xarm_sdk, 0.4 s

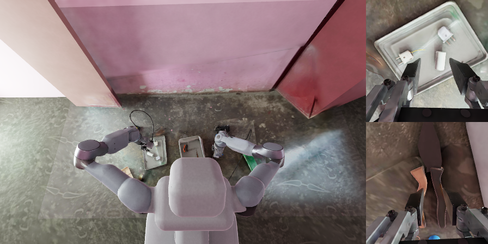R 382 -218 64, 0 0 -100, 21 98 0, 29. L 391 306 160, -4 -24 -97, -94 33 -4, 42. Camera -27 28 1550, 42 1 -91, -1 -100 -2
right.set_servo_cartesian([382.3, -218.2, 63.6, 179.8, -0.1, 167.6])
right.set_gripper_position(243)
left.set_servo_cartesian([390.8, 305.6, 159.5, -177.4, -14.0, -109.8])
left.set_gripper_position(354)

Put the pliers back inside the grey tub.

right.set_servo_cartesian([377.8, -217.9, 63.8, 180.0, -0.1, 168.1])
right.set_gripper_position(248)
left.set_servo_cartesian([390.9, 305.6, 159.6, -177.4, -14.1, -109.8])
left.set_gripper_position(358)
